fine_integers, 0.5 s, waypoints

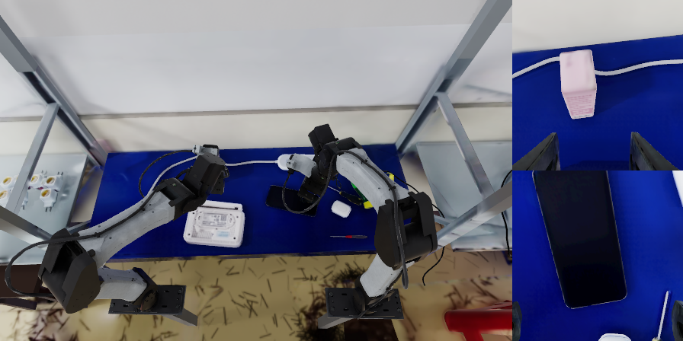R 319 -163 114, 10 22 -97, 91 -41 0, 98. L 329 132 178, 73 -5 -68, -7 -100 0, 46. Camera -132 -18 972, 51 2 -86, 2 -100 -1
31890,-16310,11410,-25141,-16207,-3130,9813,32891,13222,17838,28534,-1059,12478,4554

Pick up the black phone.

32613,-14003,10057,-23872,-17674,-3008,9820,32806,13321,17626,28593,-1078,12465,4497
